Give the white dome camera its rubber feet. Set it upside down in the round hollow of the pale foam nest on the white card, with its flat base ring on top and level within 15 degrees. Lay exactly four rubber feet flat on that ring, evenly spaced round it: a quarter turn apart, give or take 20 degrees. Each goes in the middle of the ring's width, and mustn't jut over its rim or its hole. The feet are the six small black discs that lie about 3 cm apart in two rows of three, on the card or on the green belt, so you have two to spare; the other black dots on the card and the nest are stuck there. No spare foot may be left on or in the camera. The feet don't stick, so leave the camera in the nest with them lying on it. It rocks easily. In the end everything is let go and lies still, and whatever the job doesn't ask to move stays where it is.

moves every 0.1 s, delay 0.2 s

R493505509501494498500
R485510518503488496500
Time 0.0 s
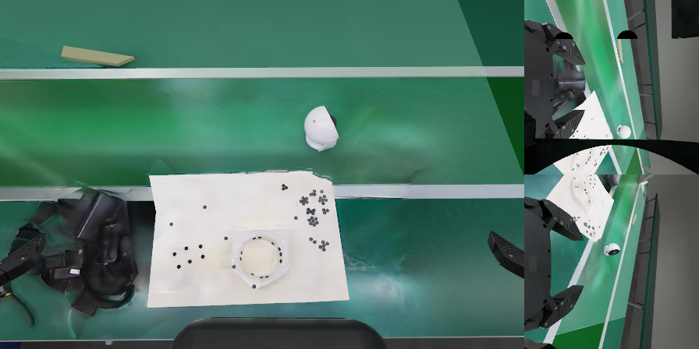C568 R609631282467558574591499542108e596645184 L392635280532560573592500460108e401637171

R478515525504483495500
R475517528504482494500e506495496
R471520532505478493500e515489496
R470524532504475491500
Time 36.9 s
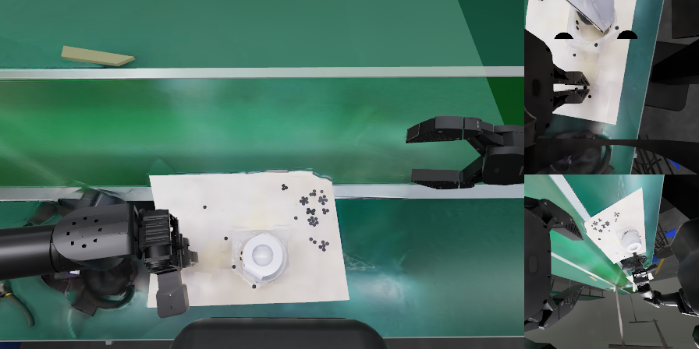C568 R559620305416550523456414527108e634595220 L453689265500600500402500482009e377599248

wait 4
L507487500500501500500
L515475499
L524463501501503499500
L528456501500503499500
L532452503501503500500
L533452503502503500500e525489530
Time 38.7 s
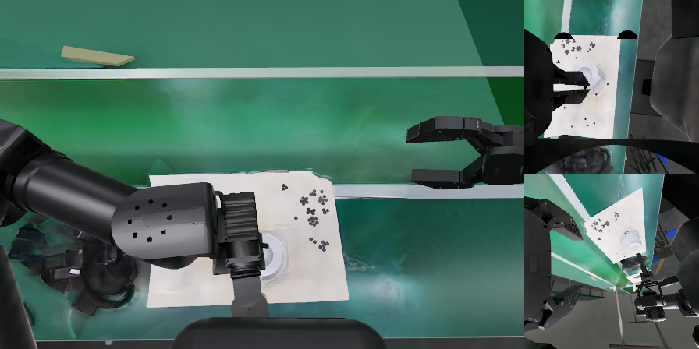C568 R559620305416550523456414527108e634595220 L491657262500600500401500489009e409590279

L518509497
L510510498
L504509499
L501507499
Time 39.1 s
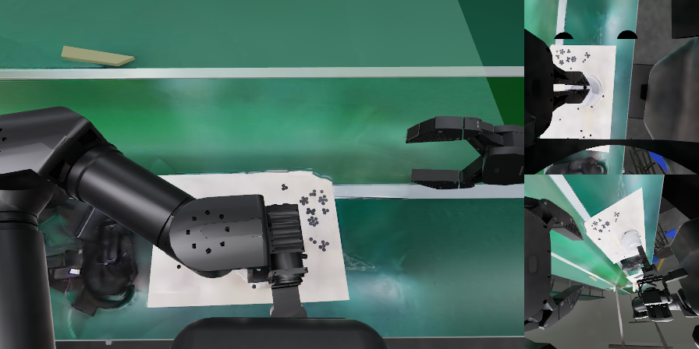C568 R559620305416550523456414527108e634595220 L504659259500600500400500491009e425588285

L500504499e500496500
L500503499e500495500
hold
hold
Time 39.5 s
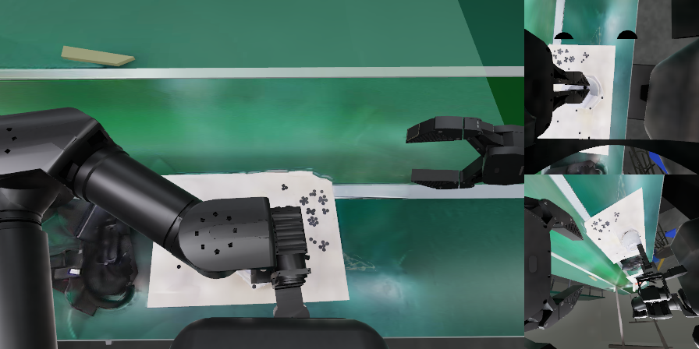C568 R559620305416550523456414527108e634595220 L505662259500600500400500491009e427588285

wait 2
L500501501
L500501502
L500501502
L499502502
L499502502500500500512
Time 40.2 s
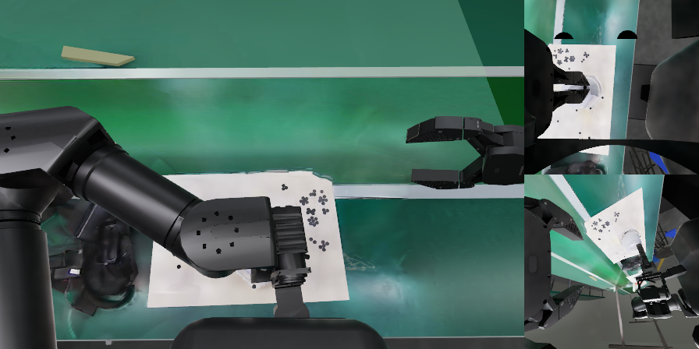C568 R559620305416550523456414527108e634595220 L505662259500600500400500491009e427588285

L500501501500500500512
L501500501500500499509
hold
L496495502e495493499
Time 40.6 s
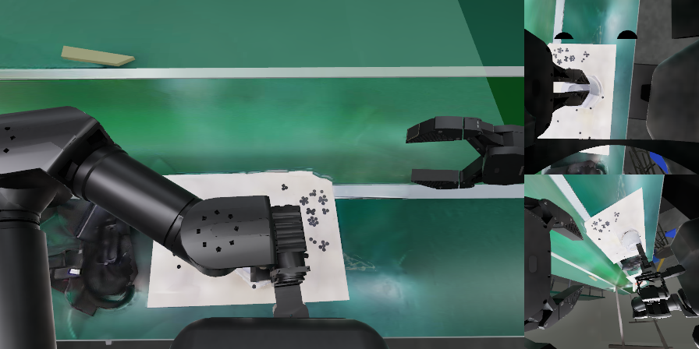C568 R559620305416550523456414527108e634595220 L505663259500600500400500491018e426588285

L492490503e491489498
L481488511
L471489515
L458493520501499500500
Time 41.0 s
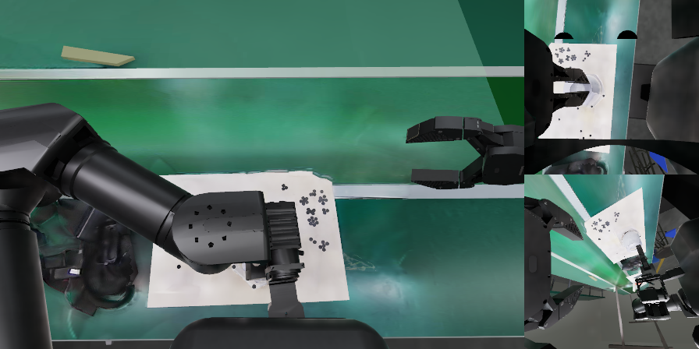C568 R559620305416550523456414527108e634595220 L502660260500600499400500491019e422585284

L450496522
L447501523500498501500
L448505522
L451515519500497501500
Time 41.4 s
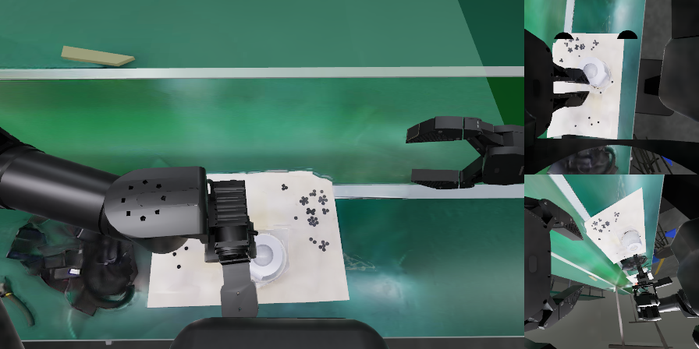C568 R559620305416550523456414527108e634595220 L485658268501600500400501490019e402584275

L453523517500496500500
L457534511499496500500
L459542508499496500500
L465543504498497501500e481523475
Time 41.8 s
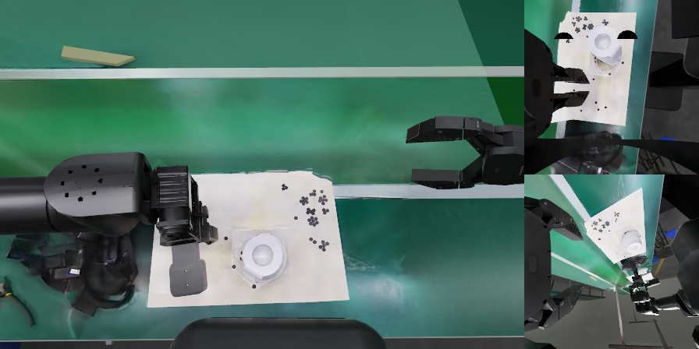C568 R559620305416550523456414527108e634595220 L465665275500600501401501487019e385587261

L470541503498497501500e487522480
L480533501
L487526500
L494517499
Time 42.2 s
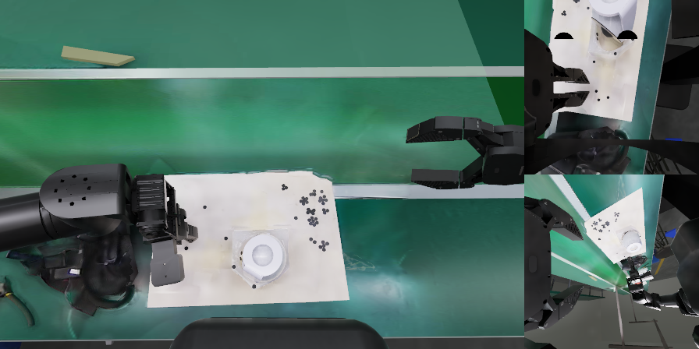C568 R559620305416550523456414527108e634595220 L453679278500600501401500484019e378594251

L497511498
L499506498
L499503498
hold
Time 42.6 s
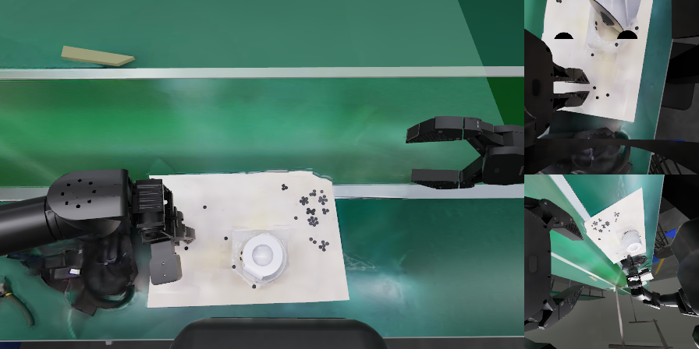C568 R559620305416550523456414527108e634595220 L450686278500600500402500483019e378596250

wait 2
L500506495
L501510491
L501512487
L501513488
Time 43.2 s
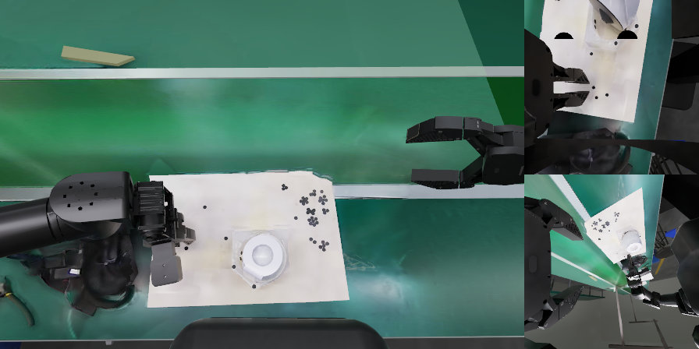C568 R559620305416550523456414527108e634595220 L450688277500600501401500483019e378597250

L500511492
L500509496
L501506499
L500504499
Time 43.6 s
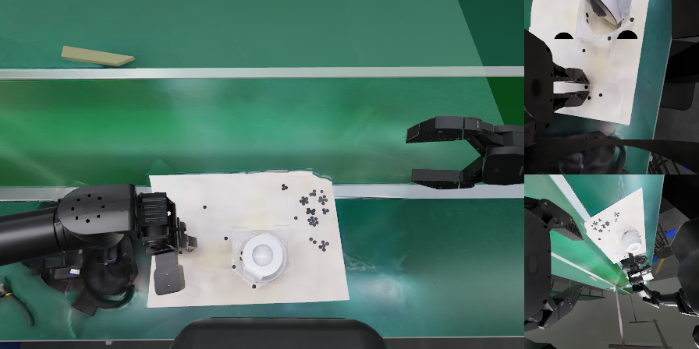C568 R559620305416550523456414527108e634595220 L450693273500600500401500483019e378599249

L500502500500499500488
L500502500500499500488
L500501500500500500491
hold
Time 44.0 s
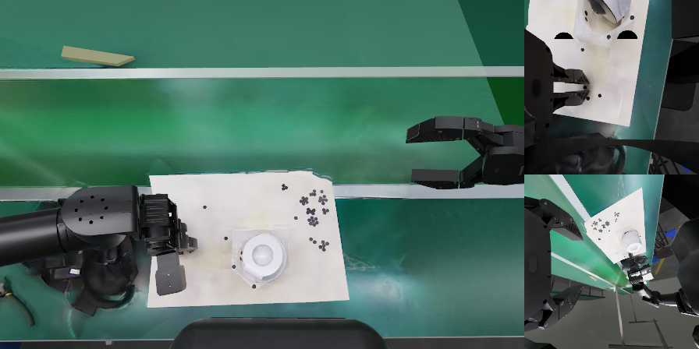C568 R559620305416550523456414527108e634595220 L450694273500600500402500483016e378599250

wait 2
L500495500
L500490500
L500484500
L500482502
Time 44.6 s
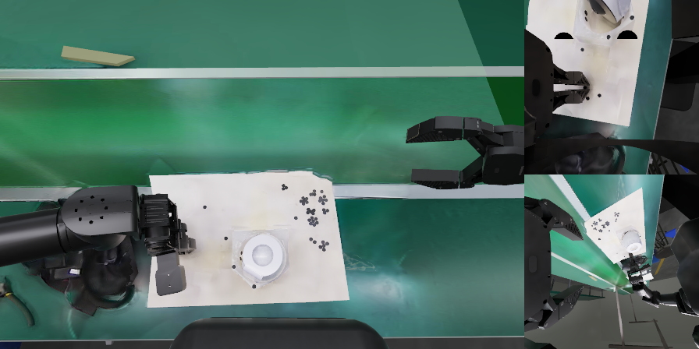C568 R559620305416550523456414527108e634595220 L450693273500600500402500482009e378599249

L500488502
L500495502
L500498501
L500498501
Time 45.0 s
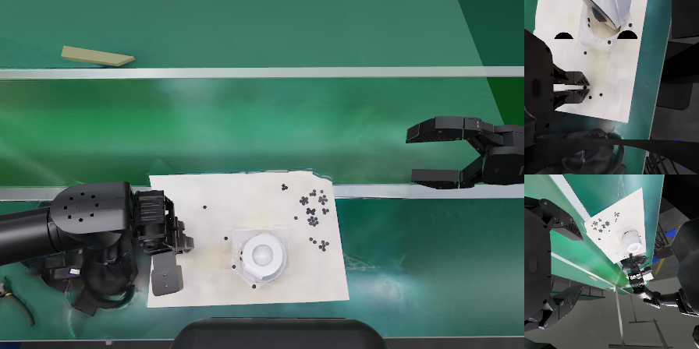C568 R559620305416550523456414527108e634595220 L450689273500600500402500482009e377598248

L500498501
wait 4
L509488498
L517476497500501500500
L527464497501503499500
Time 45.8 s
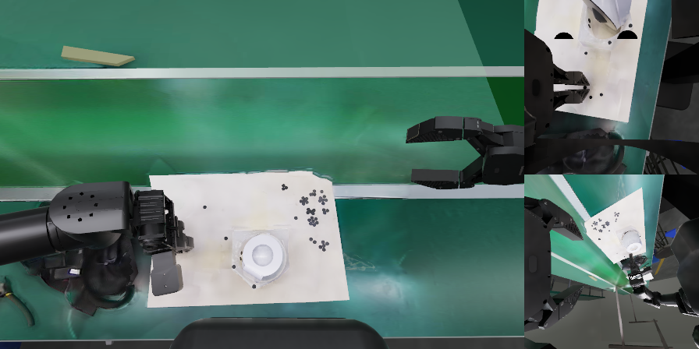C568 R559620305416550523456414527108e634595220 L450688273500600500402500482009e377597249

L532458497501503500500
L536454497501503500500
L537454496501503499500e523491528
L539461494502503499500e528492529
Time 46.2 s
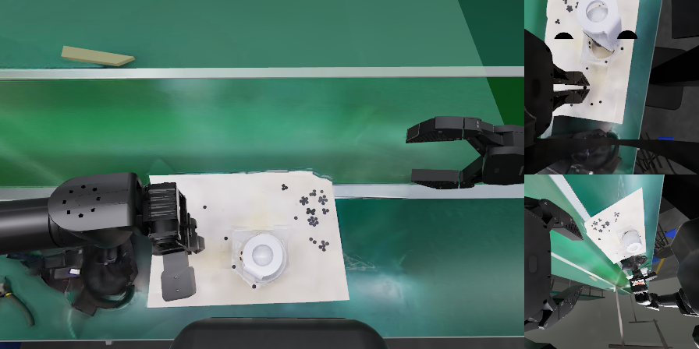C568 R559620305416550523456414527108e634595220 L461673271499600499401499485009e382594257

L541470490501503499500
L542482485501503499500
L544491484501502499500
L537501483
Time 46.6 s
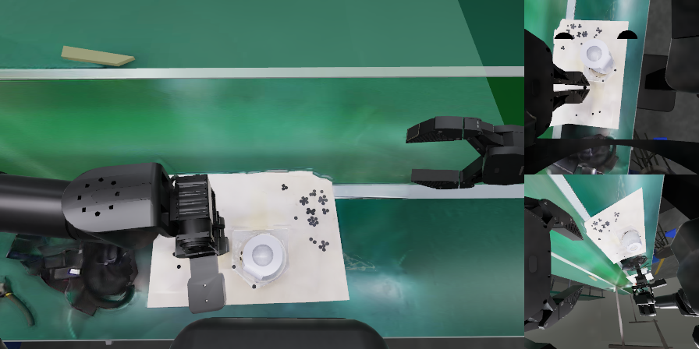C568 R559620305416550523456414527108e634595220 L477659268500600499401500488009e394591269

L531507485500502500500
L520510490e527494512
L512511494e517492507
L504508500
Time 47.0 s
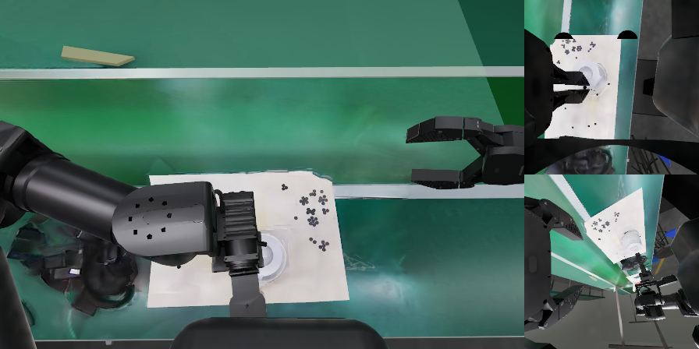C568 R559620305416550523456414527108e634595220 L491659262500600500400501491009e409590279

L501506500
L500503501
L501502501
L501502501
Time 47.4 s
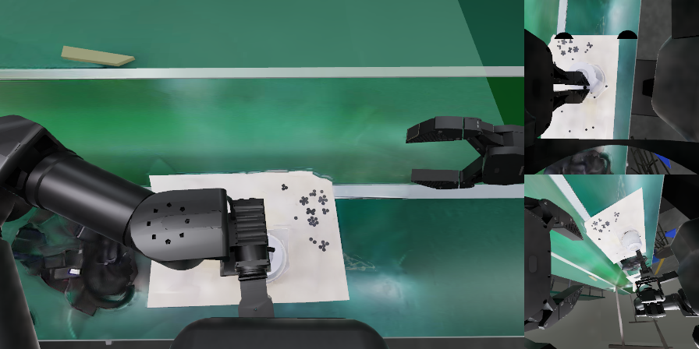C568 R559620305416550523456414527108e634595220 L493661261500600500400500491009e412588281

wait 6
L501501499
L501502500
L501502500
L501502500
L500501500500500500512e502493501
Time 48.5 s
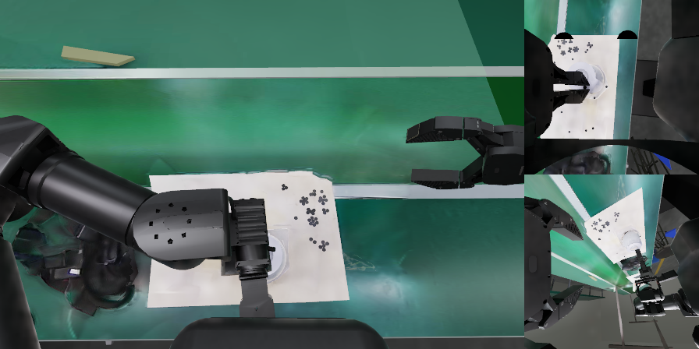C568 R559620305416550523456414527108e634595220 L493662262500600500400500491009e412589281

L500501500500500500512e502491501
L499499501500500501509
hold
L498494503
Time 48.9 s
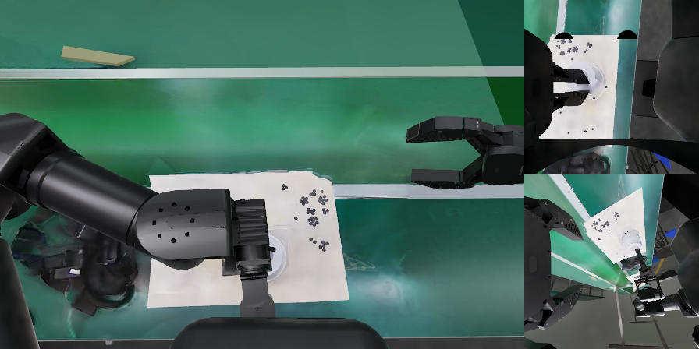C568 R559620305416550523456414527108e634595220 L494663262500600500400500491018e413587281

L496490504
L489487514501498500515
L483486520501497500515
L477489528500495500529
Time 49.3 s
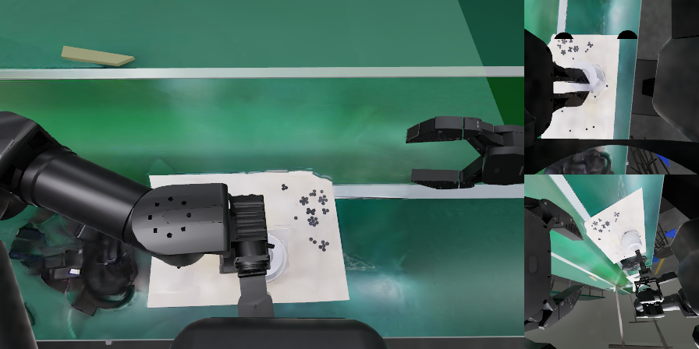C568 R559620305416550523456414527108e634595220 L492660263500600499400500491021e410586280

L472491533500495499522
L469492535500494500534
L469492535500494500524
L469493535500494500534
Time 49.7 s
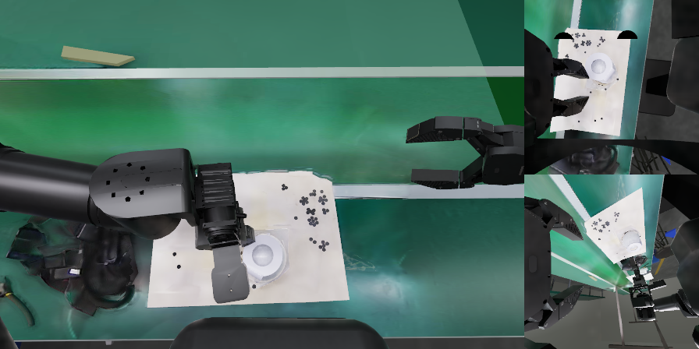C568 R559620305416550523456414527108e634595220 L483657272500600500401500486047e400585274

L469493536500494500524
L473493531500494500529
L476494527500495500519
L483495519500497499517
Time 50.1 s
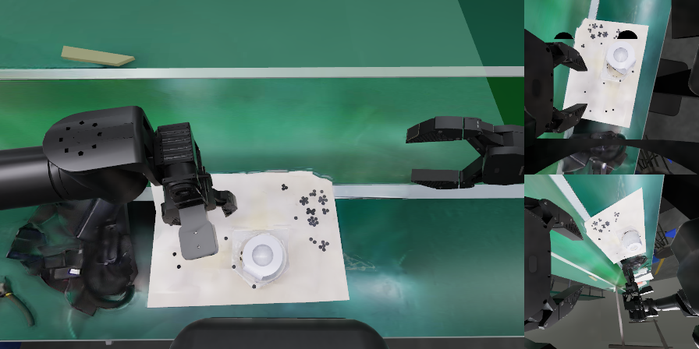C568 R559620305416550523456414527108e634595220 L470654285500600500402500479084e390584266

L489496514500497499510
L496497506500499500505e499492498
L500498502e501492500
hold
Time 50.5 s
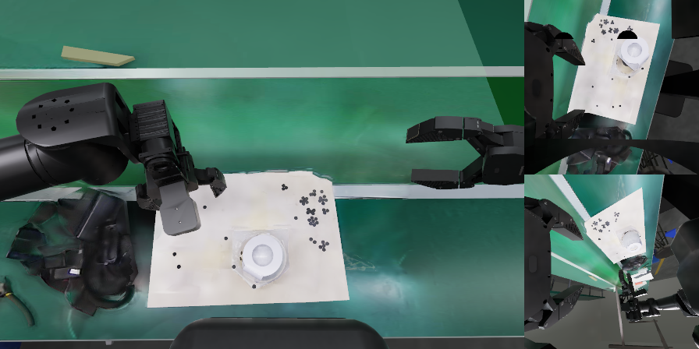C568 R559620305416550523456414527108e634595220 L461653294500600500403500474107e386584262

hold
L501499500
L502499500
hold
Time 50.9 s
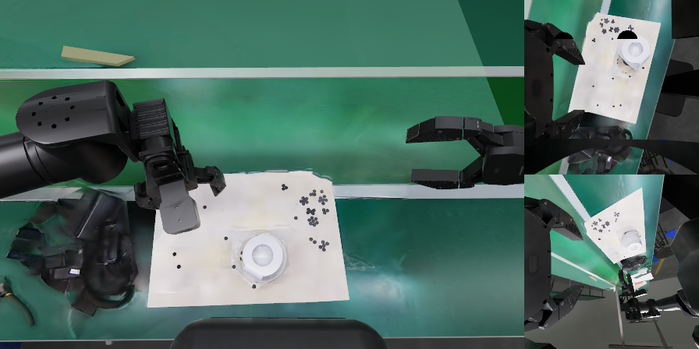C568 R559620305416550523456414527108e634595220 L461653294499600500403499474108e387583262

hold
hold
hold
hold
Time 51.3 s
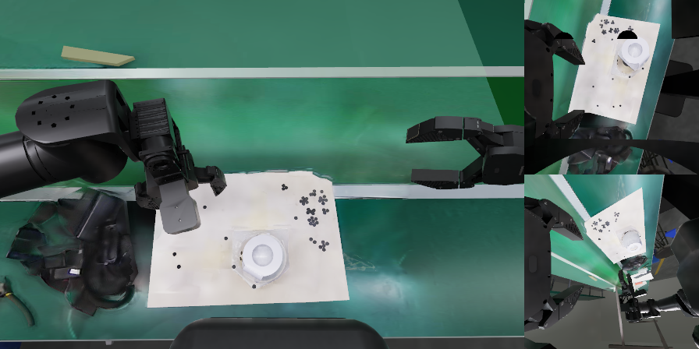C568 R559620305416550523456414527108e634595220 L462653294500600500403500474108e387583262

hold
hold
hold
hold
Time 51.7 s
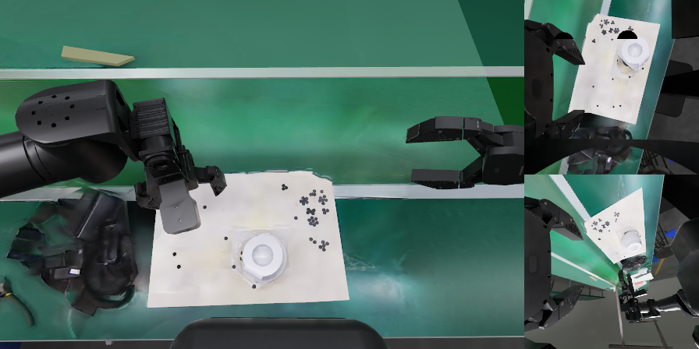C568 R559620305416550523456414527108e634595220 L462653294500600500403500474108e387582262

hold
hold
hold
hold
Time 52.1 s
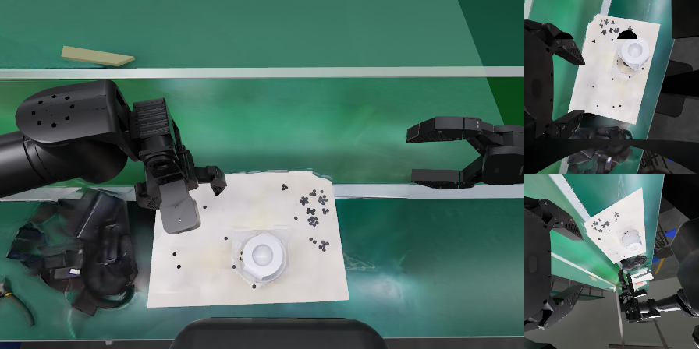C568 R559620305416550523456414527108e634595220 L462653294500600500403500474108e387582262

hold
hold
hold
hold
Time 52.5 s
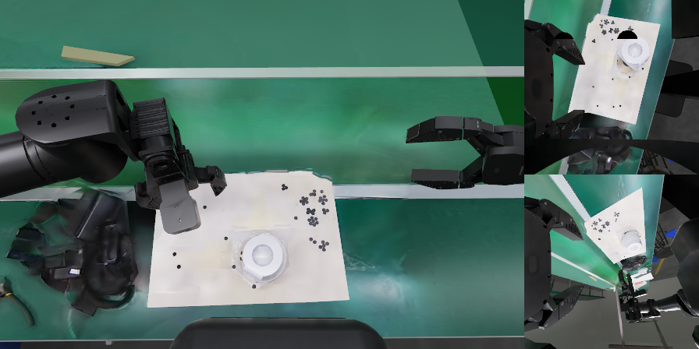C568 R559620305416550523456414527108e634595220 L462653294500600500403500474108e387582262

done
